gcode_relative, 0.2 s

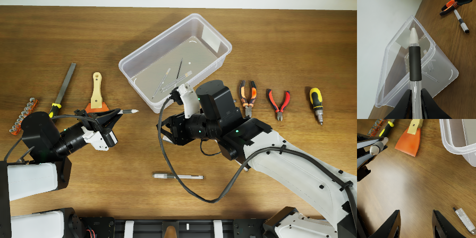R 254 26 135, 22 76 -61, 50 -62 -60, 31. L 288 152 129, 62 -76 -18, -61 -33 -72, 9. Camera 39 -1 747, 36 -1 -93, 1 -100 1

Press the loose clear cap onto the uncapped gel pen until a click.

T1 G91 G1 X-2.0 Y-4.3 Z-18.0 A-6.1 B-9.5 C9.3 S31.8
T2 G91 G1 X-0.4 Y-0.2 Z-0.3 A-0.2 B0.2 C0.0 S0.0
